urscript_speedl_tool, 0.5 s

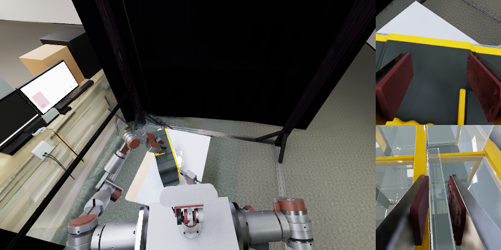R -100 1291 646, -77 8 63, 3 100 -9, 15. L -212 1017 724, 61 74 30, 44 0 -90, 45. Camera 1387, -2 74 67, 100 3 0

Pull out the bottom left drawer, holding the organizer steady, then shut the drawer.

speedl(in_tool([-0.006, 0.001, -0.006, 0.01, 0.00, 0.01]), a=5) # right
rq_move(224) # right
speedl(in_tool([0.000, -0.001, -0.001, 0.00, 0.00, 0.01]), a=5) # left
rq_move(114) # left
